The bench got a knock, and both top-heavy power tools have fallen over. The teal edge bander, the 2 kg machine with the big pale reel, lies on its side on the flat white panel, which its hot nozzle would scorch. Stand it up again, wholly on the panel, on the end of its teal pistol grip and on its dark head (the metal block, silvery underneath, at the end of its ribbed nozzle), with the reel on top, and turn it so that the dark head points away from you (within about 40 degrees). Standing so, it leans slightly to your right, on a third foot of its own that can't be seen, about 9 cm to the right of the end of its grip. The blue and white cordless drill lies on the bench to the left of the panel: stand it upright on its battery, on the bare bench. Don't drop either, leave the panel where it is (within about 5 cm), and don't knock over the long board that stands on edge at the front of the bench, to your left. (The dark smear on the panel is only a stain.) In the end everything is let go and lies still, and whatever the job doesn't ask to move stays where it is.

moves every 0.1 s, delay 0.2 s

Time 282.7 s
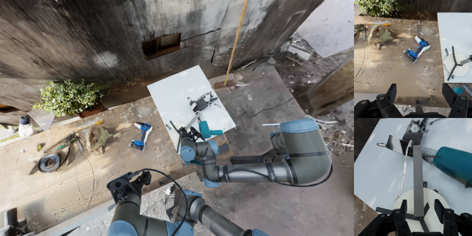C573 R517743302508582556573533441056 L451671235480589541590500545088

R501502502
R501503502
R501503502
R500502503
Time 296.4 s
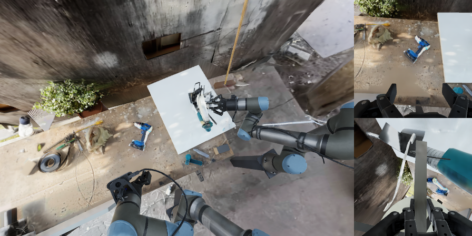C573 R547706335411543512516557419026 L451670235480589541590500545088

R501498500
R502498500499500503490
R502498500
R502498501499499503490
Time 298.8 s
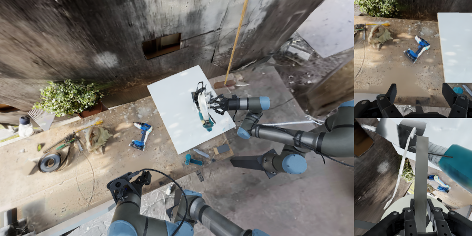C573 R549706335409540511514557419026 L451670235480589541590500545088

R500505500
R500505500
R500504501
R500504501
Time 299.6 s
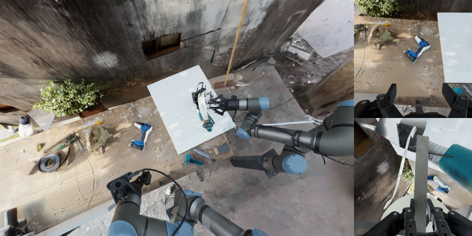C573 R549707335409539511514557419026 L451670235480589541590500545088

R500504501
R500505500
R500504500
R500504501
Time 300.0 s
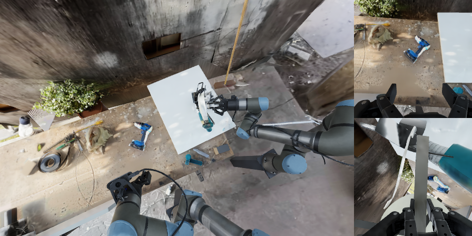C573 R549708335409539511514557419026 L451670235480589541590500545088

R500504501
R500505501
R500504501
R501505501
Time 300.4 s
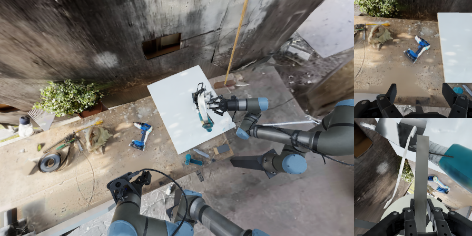C573 R549709335409539511514557419026 L451670235480589541590500545088

R501506500
R501507500
R501507500
R500507501
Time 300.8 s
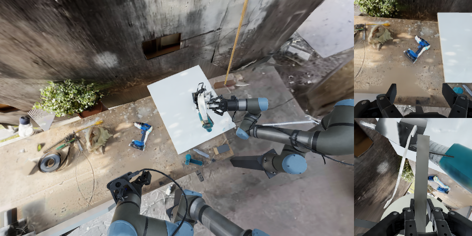C573 R549709335408539512514557419026 L451670235480589541590500545088

R500506500
R500507500
R501506500
R501506500
R501506500
R501506500
R501506500
R504506502498500501490
R507506503497500502490
R511506505497500504490
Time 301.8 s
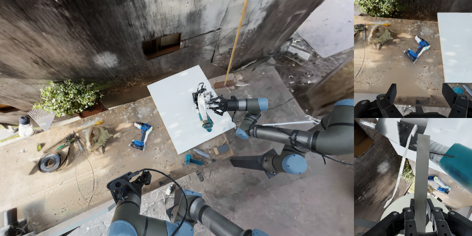C573 R549709335408538512514557419026 L451670235480589541590500545088

R512506505497500504490
R511506506497500503490
R510507505497500503490
R509507505497500502490
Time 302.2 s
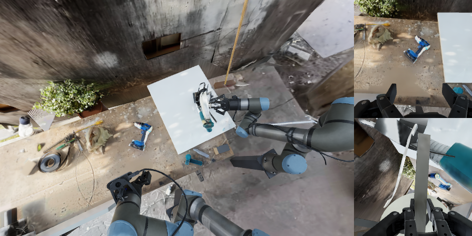C573 R552709337406533510510555417026 L451670235480589541590500545088

R509507505498501503490
R508507504498501502490
R508507504498500502490
R507507504497500501490
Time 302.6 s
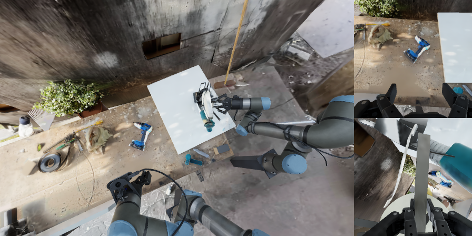C573 R555709339405528510507554416026 L451670235480589541590500545088

R506507504498500501490
R506507504498501501490
R506507504498500501490
R505507504
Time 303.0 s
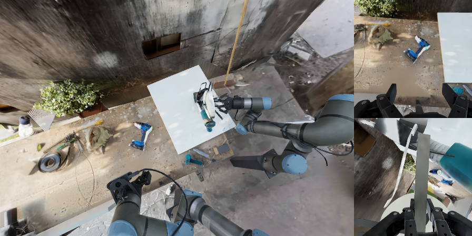C573 R558709340404525509506553415026 L451670235480589541590500545088

R504507504498500500490
R504507504
R504507504498501500490
R503507504
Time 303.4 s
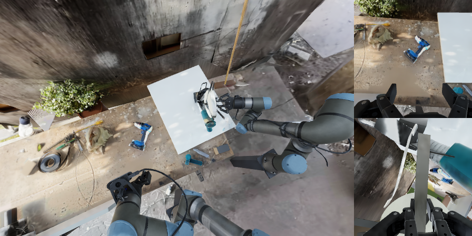C573 R559709340403524508505552415026 L451670235480589541590500545088

R503508502498500500481
R503510501498500500486
R500500500500500500500
R500500500
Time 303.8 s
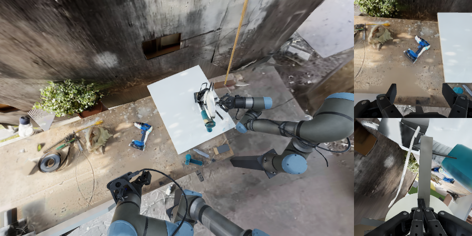C573 R560709341403522508504552415000 L451670235480589541590500545088

hold
R501507501
R501507501
R501507501
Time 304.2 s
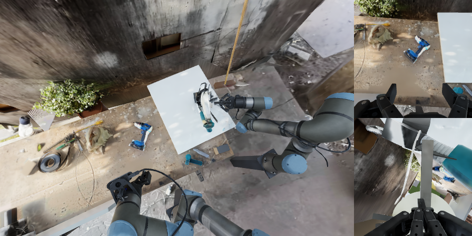C573 R560708341403521509504553415000 L451670235480589541590500545088

R500505501
R500503501
hold
hold
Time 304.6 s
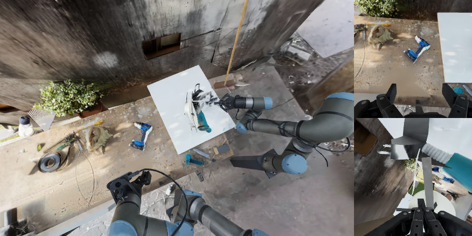C573 R560709341403522509504552415000 L451670235480589541590500545088

hold
hold
hold
hold
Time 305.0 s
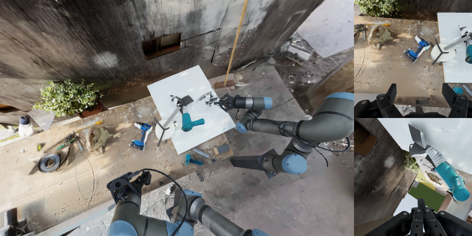C573 R560709341403522509504552415000 L451670235480589541590500545088

hold
hold
hold
hold
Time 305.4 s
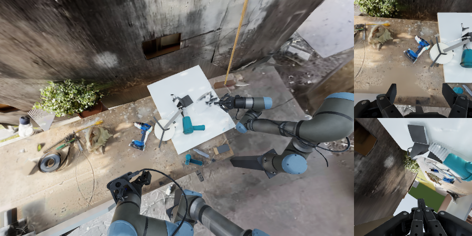C573 R560709341403522509504552415000 L451670235480589541590500545088

hold
hold
hold
R495500497500500499514
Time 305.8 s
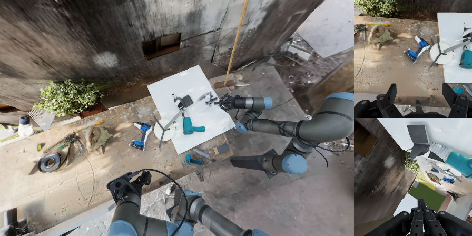C573 R560709341403522509504552415000 L451670235480589541590500545088

R489501495501500496506
R485500492502500495505
R488499493502500495493
R488500493502500496511
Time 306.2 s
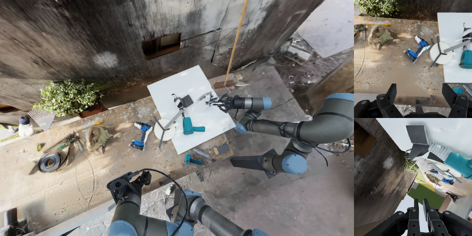C573 R557710340404526509506553415006 L451670235480589541590500545088

R487500493502500495512
R485500492502500495511
R486499492502500494500
R485500492502500494500
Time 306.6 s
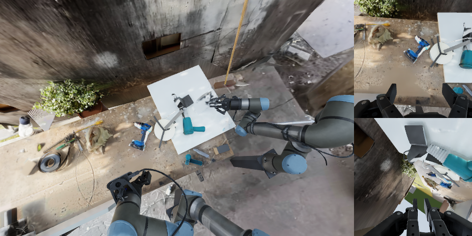C573 R552711338406532510509554417018 L451670235480589541590500545088

R485500492502500494500
R485500493502501495500
R486500493502501495512
R486500493502500495512
